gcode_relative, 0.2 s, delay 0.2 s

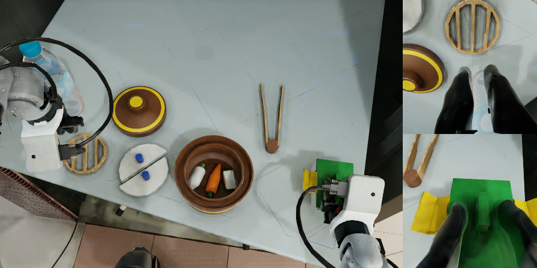R 310 -253 67, 88 -3 -48, -3 -100 1, 26. L 343 237 113, 15 3 -99, -22 97 0, 11. Camera 88 -32 681, 43 5 -90, 11 -99 0

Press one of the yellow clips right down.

T1 G91 G1 X-6.0 Y-7.2 Z15.9 A7.6 B0.6 C-1.9 S38.6
T2 G91 G1 X0.0 Y0.0 Z0.0 A0.0 B0.0 C0.0 S10.0
